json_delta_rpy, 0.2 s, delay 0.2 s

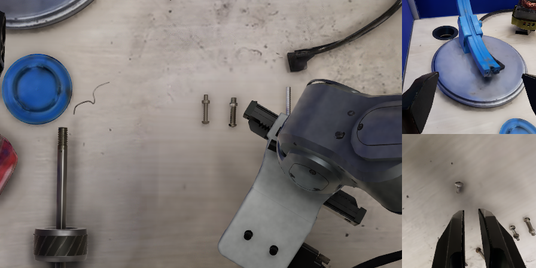R 171 -47 32, -18 9 -98, 49 87 -1, 12. L 286 224 92, 93 -21 -31, -22 -98 2, 82. Camera 172 -2 694, 5 4 -100, 5 -100 -4

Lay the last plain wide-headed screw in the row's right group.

{"right": {"position": {"x": 0.6, "y": 1.6, "z": -4.7}, "rotation": {"roll": -0.1, "pitch": -0.1, "yaw": 0.6}}}
